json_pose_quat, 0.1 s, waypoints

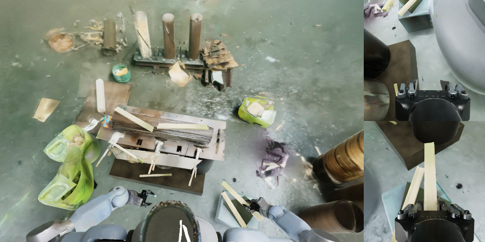R 245 -432 270, 32 35 -88, 71 -70 -2, 30. L 245 167 344, 10 -48 -87, -92 29 -27, 56. Camera 31 -25 1736, 49 1 -87, 2 -100 0
{"right": {"position": [0.245, -0.432, 0.270], "rotation": [0.101, -0.896, -0.372, -0.221], "gripper": 0.030}, "left": {"position": [0.245, 0.167, 0.344], "rotation": [0.096, 0.547, -0.798, 0.235], "gripper": 0.056}}

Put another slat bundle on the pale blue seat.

{"right": {"position": [0.225, -0.486, 0.246], "rotation": [0.073, -0.925, -0.287, -0.237], "gripper": 0.000}}
